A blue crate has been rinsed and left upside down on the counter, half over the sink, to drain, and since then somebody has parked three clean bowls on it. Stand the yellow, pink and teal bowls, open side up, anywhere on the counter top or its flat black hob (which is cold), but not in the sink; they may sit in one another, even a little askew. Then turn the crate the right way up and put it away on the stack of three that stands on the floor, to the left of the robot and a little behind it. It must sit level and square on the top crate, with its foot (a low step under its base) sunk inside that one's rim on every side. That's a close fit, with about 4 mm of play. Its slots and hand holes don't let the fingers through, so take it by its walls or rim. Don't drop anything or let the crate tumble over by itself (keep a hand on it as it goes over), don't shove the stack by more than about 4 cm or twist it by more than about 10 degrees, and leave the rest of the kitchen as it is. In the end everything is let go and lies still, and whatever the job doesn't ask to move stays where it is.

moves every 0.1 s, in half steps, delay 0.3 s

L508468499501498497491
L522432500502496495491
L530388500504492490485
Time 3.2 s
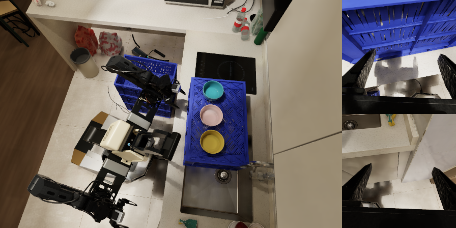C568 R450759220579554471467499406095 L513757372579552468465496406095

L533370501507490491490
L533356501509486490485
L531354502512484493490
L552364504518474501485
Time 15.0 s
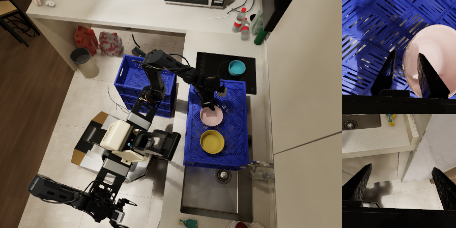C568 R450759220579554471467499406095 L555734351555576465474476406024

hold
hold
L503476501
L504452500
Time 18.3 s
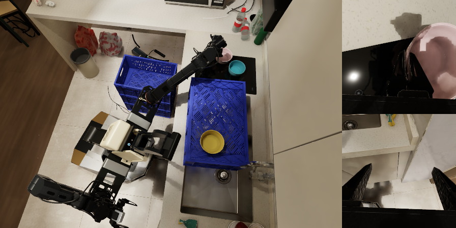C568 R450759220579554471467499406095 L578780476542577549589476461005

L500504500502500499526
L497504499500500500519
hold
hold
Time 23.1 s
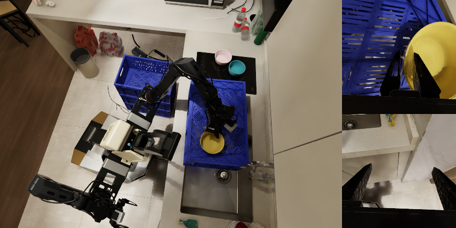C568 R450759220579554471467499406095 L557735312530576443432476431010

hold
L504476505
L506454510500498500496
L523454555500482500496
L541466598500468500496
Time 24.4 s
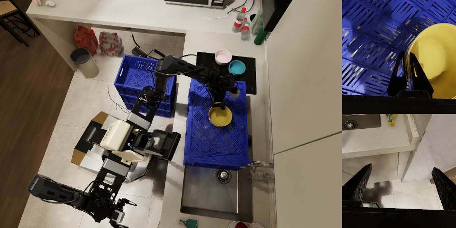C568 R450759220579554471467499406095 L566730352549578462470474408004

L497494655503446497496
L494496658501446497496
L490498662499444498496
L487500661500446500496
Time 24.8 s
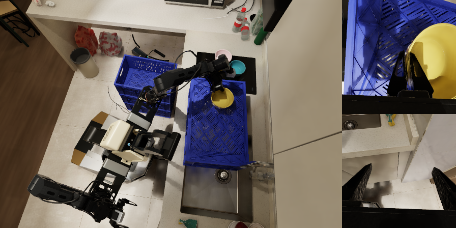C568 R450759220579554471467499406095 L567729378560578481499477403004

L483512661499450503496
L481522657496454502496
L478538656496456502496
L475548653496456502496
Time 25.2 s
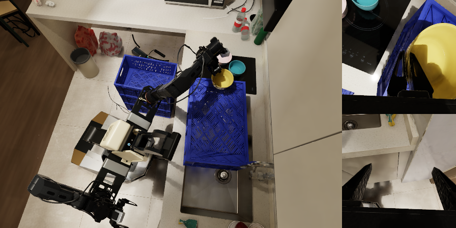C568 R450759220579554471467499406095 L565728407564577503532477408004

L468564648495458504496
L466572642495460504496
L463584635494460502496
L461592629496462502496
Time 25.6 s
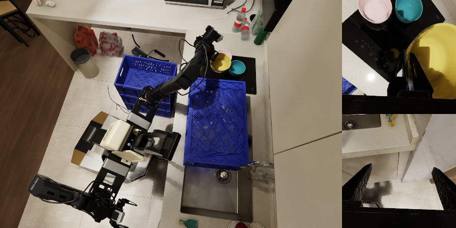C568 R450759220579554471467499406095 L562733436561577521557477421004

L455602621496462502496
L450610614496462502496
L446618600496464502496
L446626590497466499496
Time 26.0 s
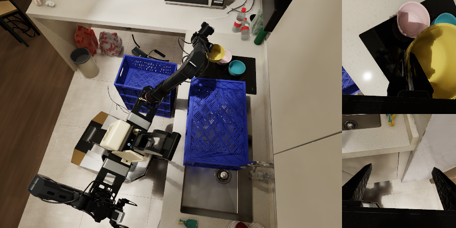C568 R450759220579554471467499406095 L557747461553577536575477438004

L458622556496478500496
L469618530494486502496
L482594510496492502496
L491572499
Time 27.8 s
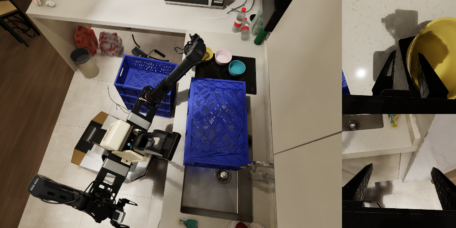C568 R452756221580554475470501405090 L544782481541578547589476462029

R599464513518478501492 L523468419462516503471
R603478513517480504488 L527494398451518503484
R608484525519476503491 L530504390447516503500
R607496529519474503488 L533502382444514500500
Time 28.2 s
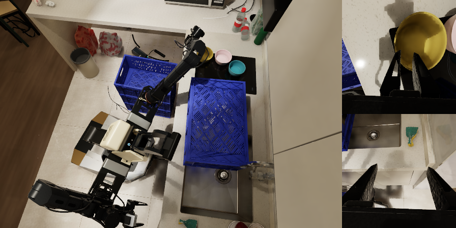C568 R469745224584554493484512402075 L545770473542585532587472460008

R606506521517478504492 L536496379440514497500
R606518525517480504488 L538486378439508495500
R605526528515480505491 L541478379441504494500
R600536538517478504488 L543478380445500493500
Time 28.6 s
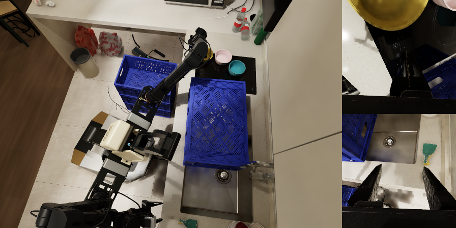C568 R489741228584553513500524403061 L551770450544590493583457464000

R598542542517480504492 L544480382449498493500
R591552547515480505488 L528502400466498497500
R586558551514480503491 L512522419484500498500
R580564556514480503487 L498526434494502496500
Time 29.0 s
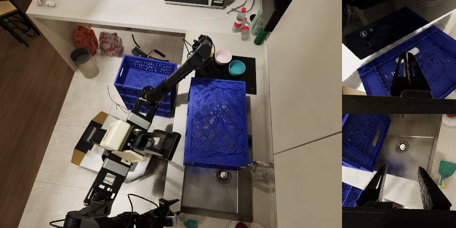C568 R508744234581551530513533407047 L559766426548577458579441483000

R572570559515482505491 L492522438498504496500
R564576565515482505488 L494508464
R558578567514482503492 L497498482
R547582571513482505488 L501496497
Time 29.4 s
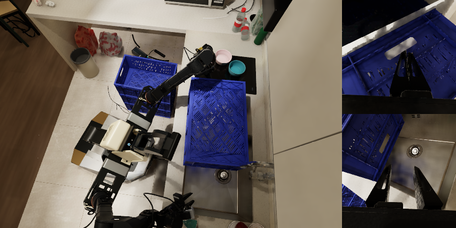C568 R524753243576547545525542413031 L561770412550570449579439493000

R541584574512482504492
R532584578510484504489
R524584579510488504493
R512568575506492504488
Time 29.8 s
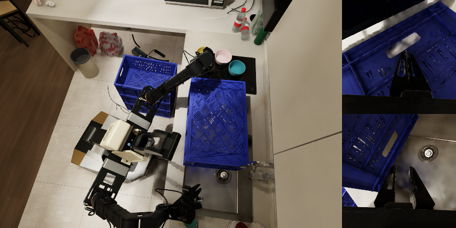C568 R534764254571544556534549419019 L561771408550570448578438492000

R506556567503496503491
R502530540
R500512515
hold
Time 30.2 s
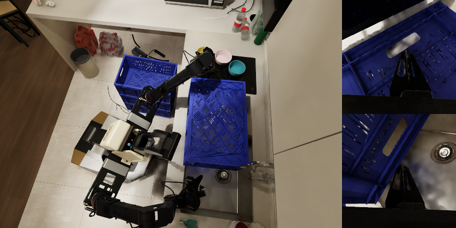C568 R539779269565541564540554426000 L561771408550570448578438491000

hold
hold
hold
R506500515 L499500487501500497500
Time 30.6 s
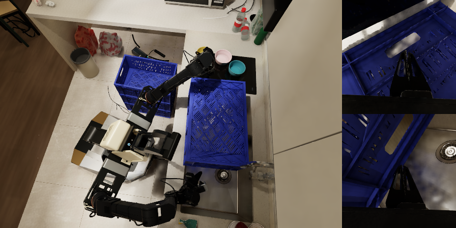C568 R539781273564540565540555427000 L561771408550570448578438491000

R509502533 L499500477
R507500543 L495498467
R501504539 L497498467
R496498532502494499500 L497498471497502497500
R493494531504492498500 L496498474493504499500
R488482544509488496500 L495496467487504501500
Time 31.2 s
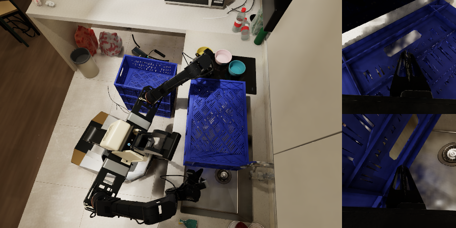C568 R541781278565540565540554426000 L561771405551570449578438492000

R485470563513482495500 L493496453480504504500
R489458567518480490500 L490478456483502501500
R494446570520478485500 L490462461488502498500
R495446576522474486500 L479452470490496498500
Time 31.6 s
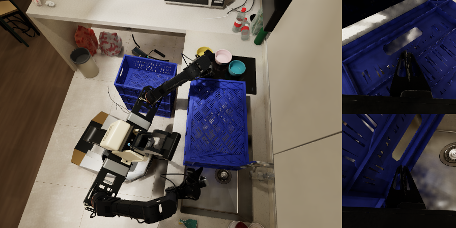C568 R541781279565540565540554426000 L561771403551569449577437491000

R493442583524470486500 L474450478492492497500
R496428588522466486500 L464450487491488499500
R498414590521466487500 L462448492490486498500
R506392588520464481500 L469446493488482498500
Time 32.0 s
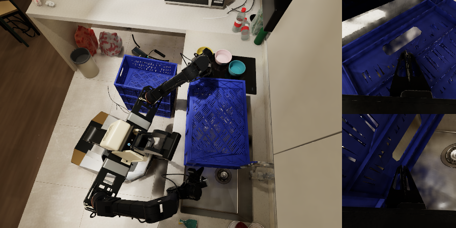C568 R542782280563539567541556428000 L558767404553571453577437491000

R512374586520464474500 L478444494488480498500
R522354580518466466500 L493436488488482498500
R528340573518468460500 L502432484487482499500
R531330569520470455500 L519430477488486496500
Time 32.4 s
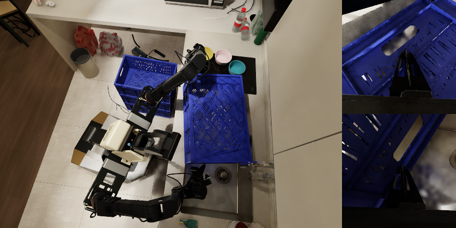C568 R545779283556539574547559434000 L551759408557571459577437497000

R530330568520470455500 L529430475488488496500
R527342569517474458500 L542428472491494495500
R520352570519476462500 L550426470491498495500
R513376573517478469500 L563434469492506492500
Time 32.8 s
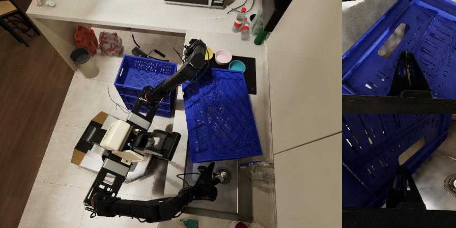C568 R554764284555531578559551438000 L551749409561571464577437506000

R510392576516480472500 L571444468491508493500
R501412582514484477500 L578460470490514491500
R492428586514488481500 L581470471492518490500
R477440590514488486500 L577478472492522490500
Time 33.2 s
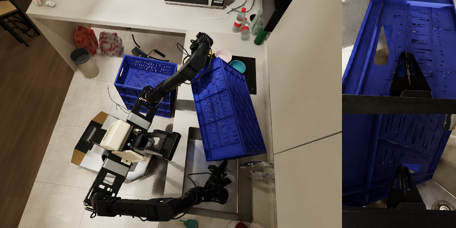C568 R567742284559515579570538440000 L561737410563570465576436509000

R467448592512490488500 L575482471492526490500
R459448593512490488500 L566484471488522492500
R454450593511488491500 L558490467485520495500
R453462589511486495500 L547498463483518496500
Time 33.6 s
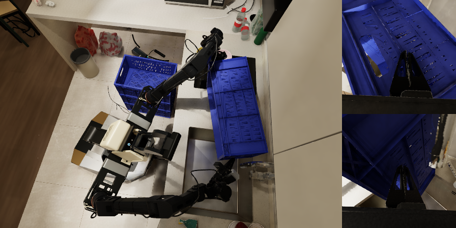C568 R573734285567509574568531434000 L574734412561569461576435502000

R454474586510484498500 L542506461482516494500
R457496574505482502500 L523512462484510498500
R466518558501484508500 L510512461487508499500
R477526538499488509500 L503510471492506501500
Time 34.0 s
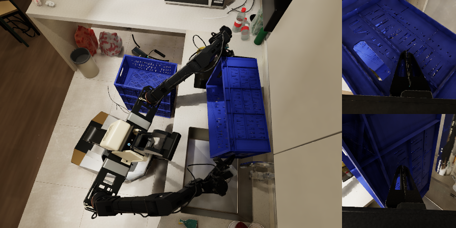C568 R572731289572507569564530429000 L583736415558569456575434495000

R485532521498494510500 L500512485495504504500
R491528499497496508500 L501512502497502503500
R496526480496500506500 L502512521
R499518481 L503508518
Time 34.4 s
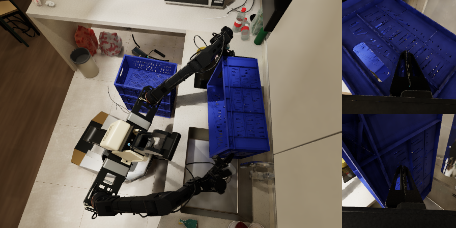C568 R571731290573507568564530429000 L584737416558568455574433495000

R500506489 L502508514
L499506507
hold
hold
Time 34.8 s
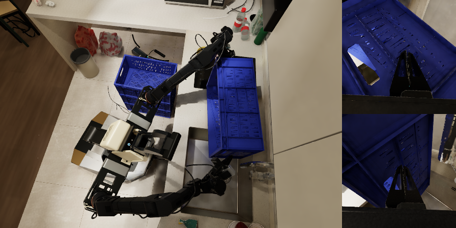C568 R571736288572512568562531429000 L585738417556568454575434494000

hold
hold
hold
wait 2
R466538501484506502500 L461508505512490504500
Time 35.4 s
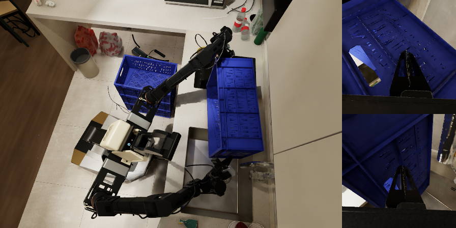C568 R571735288572511568563531429000 L584739417556568453575434495000

R433576500467512505500 L420516510524482505500
R409598501463514509500 L392508501530478505500
R407596500463516509500 L388500492534478503500
R419592508466514508500 L392500491534478503500
R429592521470510506500 L399502492531480502500
R450594542478508505500 L414508480527482502514
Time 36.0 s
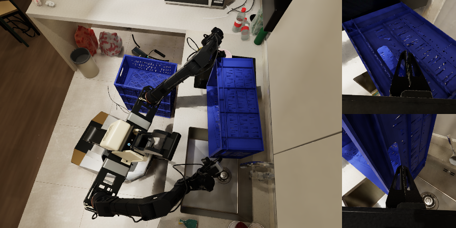C568 R561747288576525560557519420000 L573744421558574466578438496000

R465602562483504507500 L427514470524484501508
R486606582491500504500 L451518445517492499512
R500606593 L470522428513496499507
R509606596 L489526407510502498519
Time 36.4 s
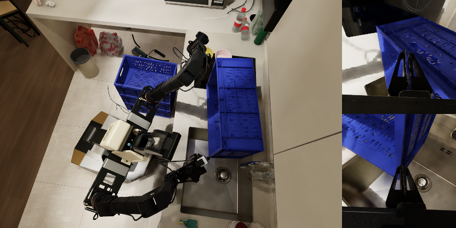C568 R548763290581537545548503412000 L553746422558581490581441497003

R509604596 L499528394507506495515
R508590560 L505528387506510493521
R505576528 L505528387506510493514
R504546505 L504528386503510492522
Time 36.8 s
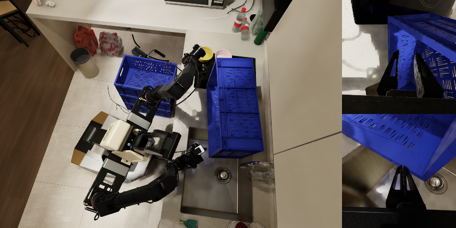C568 R549782308581540543547500412000 L546753409558582501582442500024

R506518498 L503528382499512492515
R504504498 L503530382497512493522
R504500498 L502534380496512495515
L500524416495510498508
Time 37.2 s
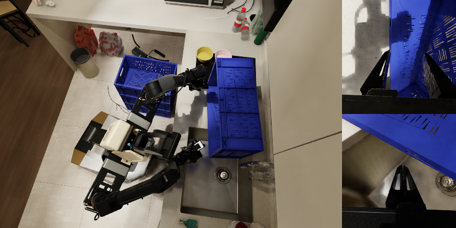C568 R549794314580541544548500412000 L547760390560580504580440499051

L496516450496510502500
L498508484
hold
hold
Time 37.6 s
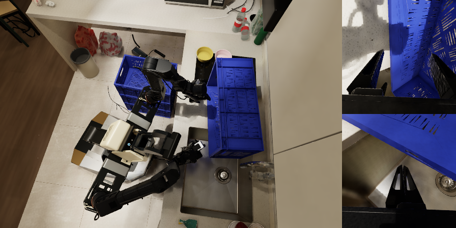C568 R549794314580541543548500412000 L548764374562578501578438496069

hold
hold
hold
hold
hold
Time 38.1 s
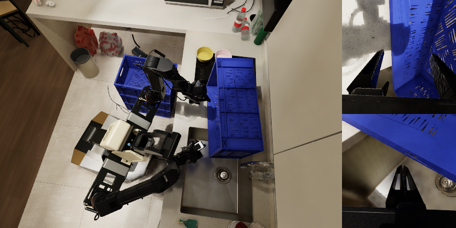C568 R549794314580541543548500412000 L548765373562579500579438495069

hold
R519512509 L502504490499500498500
R536526520 L506508482
R546530526 L505514476498502496500
R546530528 L507516475
R530502520 L504518474499502498506
R512478508 L507516475499502498506
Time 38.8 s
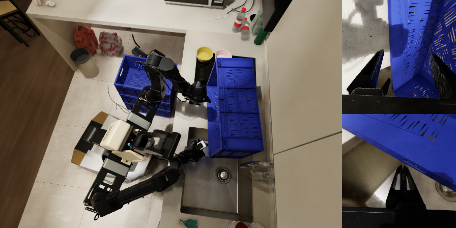C568 R555796316581540543547500412000 L549765371564577501577436496069

R506464504503502497500 L504516474500502500506
R510456504506502493500 L505516476500502500500
R511448506505502491500 L506516474499502498500
R513434505507502491500 L507516475
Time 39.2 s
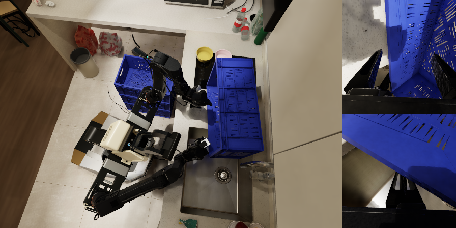C568 R559798319580541543548500412000 L550767367566575500575434496075

R512420504508502492500 L505518476502502499505
R516408502506502493500 L505516476501502497505
R522402500505502491500 L505516476499502498505
R525398498507502491500 L505518476
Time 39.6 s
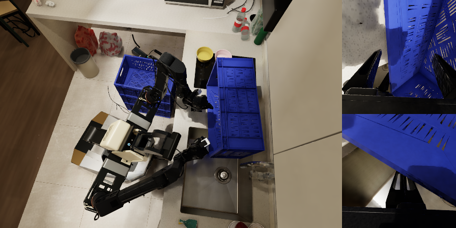C568 R558796319580543543547499412000 L552770362567574500574433496078

R525406498507504491500 L505518476501500497500
R523416499507504491500 L507516475
R519436499506502493500 L525518483499502492493
R514456498 L543518493500502485493
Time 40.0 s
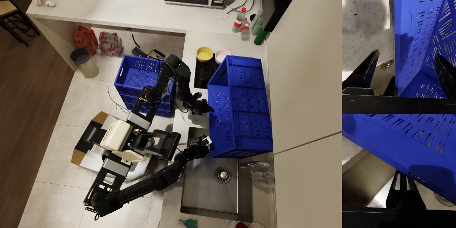C568 R559788318579544543548499412000 L553772358569572500572431496083

R506476500 L552520500501500482487
R501488502 L549526503503500486491
R499496503 L551526503503502486486
R499496503 L551526503502500484490
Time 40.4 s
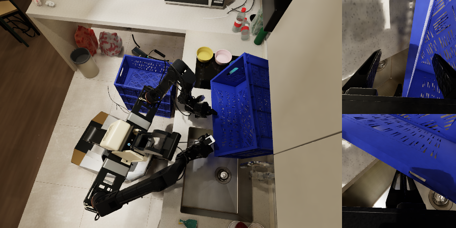C568 R563778318581540542547499411000 L560773355576565498565424497076

R498496501 L551528503502500484486
R496498502 L550530501503500486490
R499496503 L538524504504500490481
R499496503 L523518503504502494485
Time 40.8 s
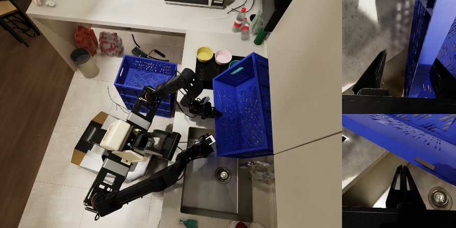C568 R563778318581540542547499411000 L570775355584554498554416497058

R498496501 L516510502502502499479
R496498502 L513502501503500501485
R499496503 L514496503503500501479
R499496503 L512494502501500502485
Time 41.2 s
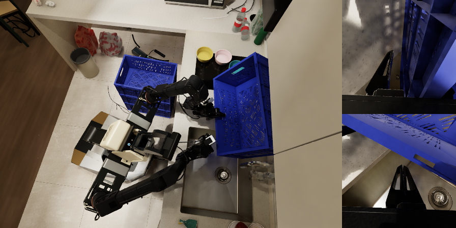C568 R563778318581540543547499411000 L577776354589546498546411497039

R465502484 L509488501499500498478
R432510466 L507482501498500494484
R412514456 L507484501498500494486
R411510453 L507488501498500496486
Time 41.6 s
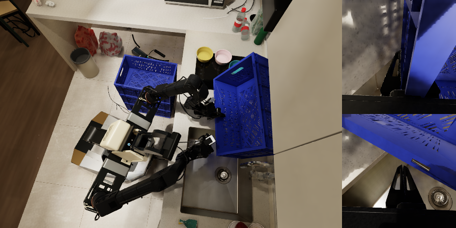C568 R562778317582539542546499411000 L579775354589546498546411497015

R446502468 L507488501500500496486
R479498485 L505488502
R498492496 L505488502
R502492499 L504488500
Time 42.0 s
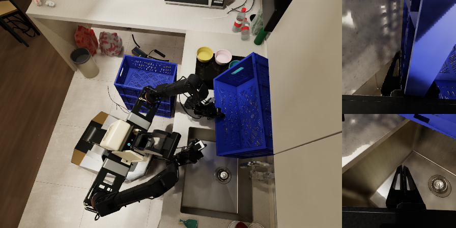C568 R547781311581540543547500412000 L579775354589546498546411497015

L504488500
L504488500
L507488501
L507488501
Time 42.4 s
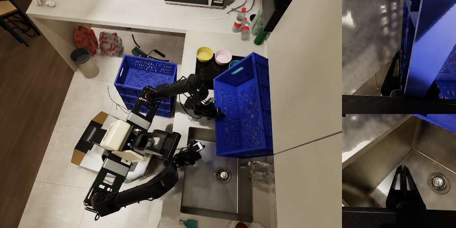C568 R546781310581540543547500412000 L579775354589546498546411496015

L504490500
L504490500
L504490500
L504490500
L504490500
L504490500
R478514479497478499500 L507474501492498492490
R454530458497454497500 L509458501488498488490
R432534424497446497500 L497450503488498488490
R416526413501446497500 L489444505489496489490
R398504417509448496500 L475428508489494489490
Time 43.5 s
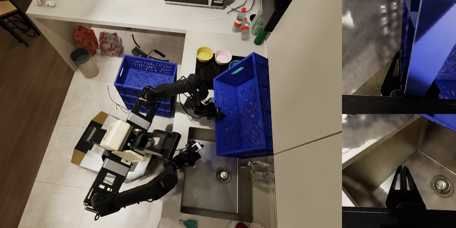C568 R543781310575538553558500418000 L578775354589546497546411496015

R387490417515450494500 L468412511489494489490
R383474421518456492500 L464394517490494491490
R382464424523462493500 L465376519488494492490
R390454433525470492500 L470358526489494494490
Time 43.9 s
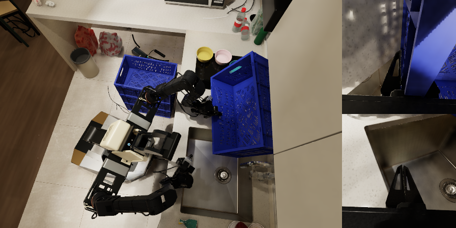C568 R524785296549533581586500448000 L572773357586551498551414496015

R402452441523478493500 L478342526484494494490
R422456454521484493500 L481338532484494498490
R440462464517488495500 L486328534483492501490
R468480481509494496500 L496334536487492501490
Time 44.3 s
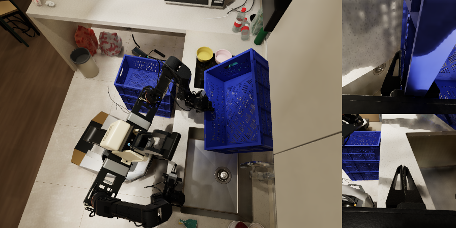C568 R501777283526515595596501474000 L558766362575566500565425493015

R490494491 L506348534490492502490
L508374534496494506490
L506398536503494512490
L506420545504492516490
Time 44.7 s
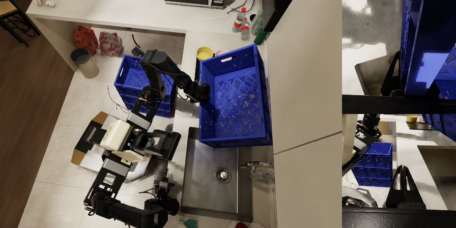C568 R491771277519504598598500481000 L547752369555583498583445494015

L506438552506490519490
L506450567507484517490
L504462578506482515490
L502472592502476510490
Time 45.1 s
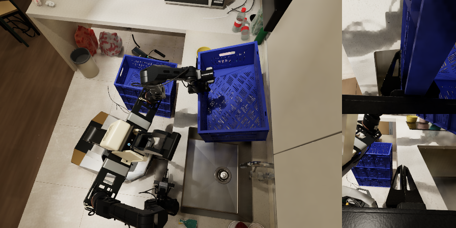C568 R491771277519504598598500481000 L539741376533594497594467496015

L497480603500470506490
L492484612500464500490
L485488615500462496490
L473490613499462492490
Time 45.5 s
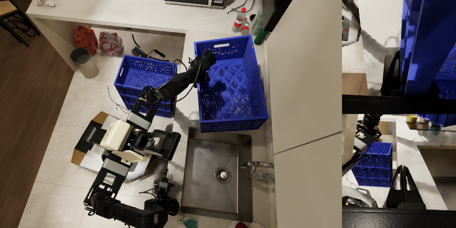C568 R491771277519504598598500481000 L534736389516599502599484504015

L466490612500462489490
L453490606500460489490
L443490602501458491490
L430492596501458493490
